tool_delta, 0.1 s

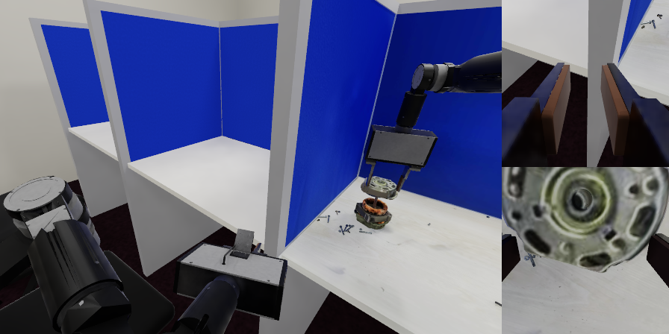R 388 319 601, 2 99 12, 95 2 -30, 73. L 11 333 354, 22 41 89, 97 1 -24, 17. Base. Camera 472, 1 42 91, 100 -3 0

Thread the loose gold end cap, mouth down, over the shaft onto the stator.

R501500502500498500460 L500500500500500500499 B500500500
